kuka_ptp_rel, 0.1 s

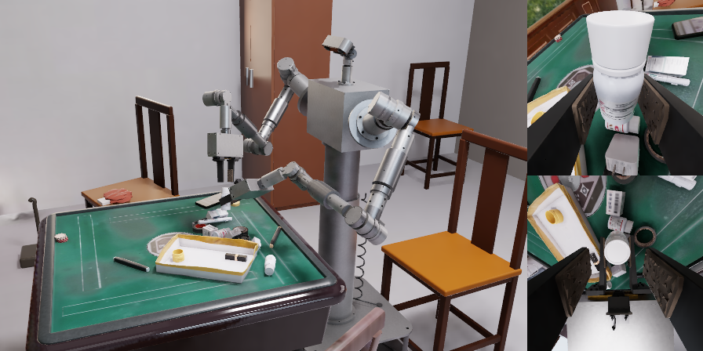R joints 150 -120 -78 -86 10 118 92, 429 4 218, 12 32 -94, -82 -51 -28, 46. L joints 54 78 -28 -112 5 52 -41, 437 32 141, 60 -59 -54, -79 -54 -28, 34. Camera 902 1674 862, -33 -88 -34, -94 35 0

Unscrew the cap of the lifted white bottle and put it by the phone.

R: PTP_REL {A1 -0.57, A2 -0.07, A3 -0.65, A4 0.59, A5 -0.20, A6 -1.38, A7 -0.23}
R: GRIP(44.6)
L: GRIP(23.6)
